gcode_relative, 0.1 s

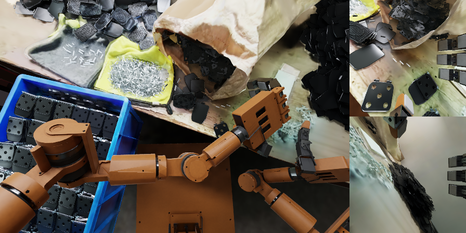R 319 -437 103, 93 -1 -38, 2 100 1, 114, tips -129 -30 147, -227 -163 110, -205 -195 107, -177 -221 95. L 367 -188 48, 18 38 -91, 97 -20 11, 90, tips -132 49 137, -183 150 121, -158 179 123, -130 203 111. Camera 271 62 636, 17 -1 -98, -2 -100 1

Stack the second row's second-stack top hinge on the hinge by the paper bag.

T2 G91 G1 X-18.3 Y14.4 Z7.3 A-0.1 B-0.2 C-0.2 S89.8
